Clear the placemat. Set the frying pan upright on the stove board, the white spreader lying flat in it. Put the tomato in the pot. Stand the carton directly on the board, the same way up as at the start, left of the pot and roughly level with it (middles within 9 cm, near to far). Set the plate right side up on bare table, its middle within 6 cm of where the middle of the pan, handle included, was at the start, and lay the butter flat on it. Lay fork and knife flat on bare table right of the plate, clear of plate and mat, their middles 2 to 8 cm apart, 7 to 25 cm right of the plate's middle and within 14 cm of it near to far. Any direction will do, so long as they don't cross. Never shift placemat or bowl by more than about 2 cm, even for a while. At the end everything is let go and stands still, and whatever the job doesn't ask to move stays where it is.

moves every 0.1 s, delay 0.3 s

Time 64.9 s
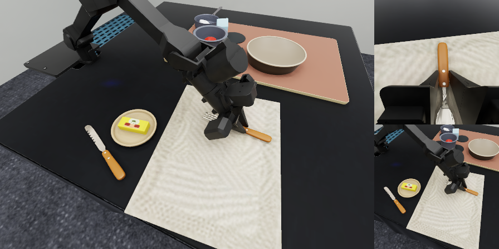C554 R533590307565568465453500412015

R449485491500504500490
R441487490500505500490
R437489490500506500490
R435491489500506501490
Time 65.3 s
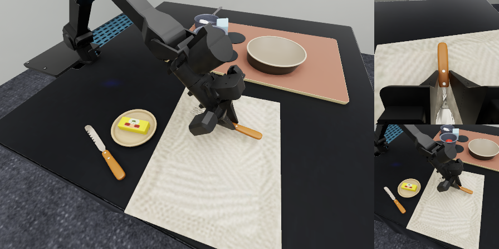C554 R520582305564567463450500414015

R435495489500506501490
R435496489500507500490
R435498489500507500490
R435499490500507501490
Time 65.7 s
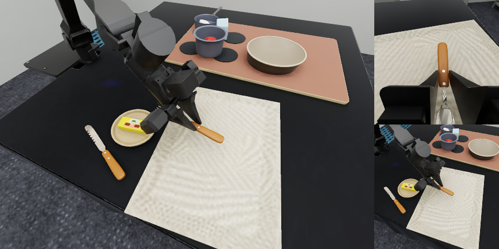C554 R494578300561567458443500418015

R435502490500507501490
R435504489500507500490
R435507489500506500490
R436510490500506500490
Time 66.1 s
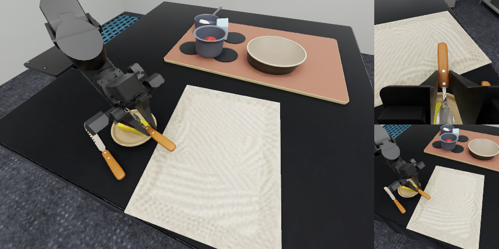C554 R464577295555568451433500425015

R442515491500505501490
R448518492500504501490
R460520493
R470523495500502500490
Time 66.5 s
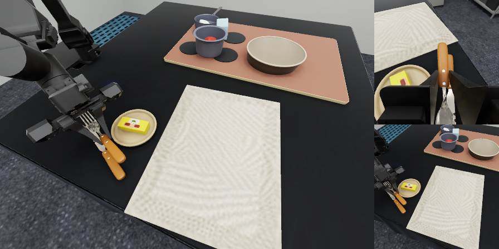C554 R442580292551567447428501431015

R483522497
R492519499
R498510500
R499504500
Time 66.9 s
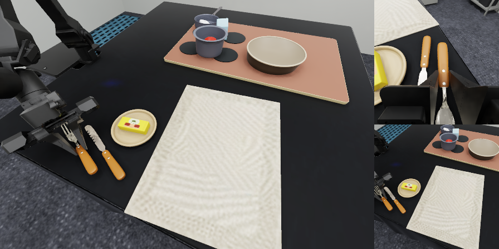C554 R429589290550567445426500433015

hold
hold
R500500500500499500514
R500500500500499500514
